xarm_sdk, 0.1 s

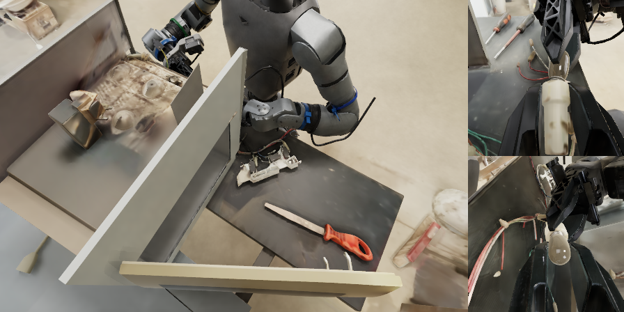R 143 -68 75, -6 97 -23, 42 24 87, 16. L 143 -32 70, 17 -96 -23, -98 -18 0, 20. Camera 392 333 581, -31 -33 -89, -74 68 1
right.set_servo_cartesian([142.7, -68.4, 75.4, 105.0, -25.2, 177.0])
right.set_gripper_position(164)
left.set_servo_cartesian([142.5, -32.0, 70.4, 179.0, -76.7, -78.8])
left.set_gripper_position(209)

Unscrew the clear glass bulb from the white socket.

right.set_servo_cartesian([142.6, -79.6, 78.5, 104.4, -22.6, 178.2])
right.set_gripper_position(5)
left.set_servo_cartesian([140.3, -33.5, 70.4, 177.3, -76.7, -78.0])
left.set_gripper_position(0)
